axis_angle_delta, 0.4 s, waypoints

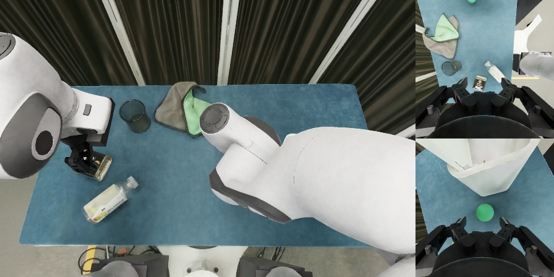R 398 -132 109, 11 -33 -94, -92 33 -22, 85. L 330 246 315, 1 -1 -100, -100 2 -1, 85. Camera 124 -21 869, 39 1 -92, 3 -100 0

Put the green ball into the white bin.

right position: 0.3 -1.7 -6.7; rotation: 0.70 0.66 -0.27 2.9; gripper: 8.5
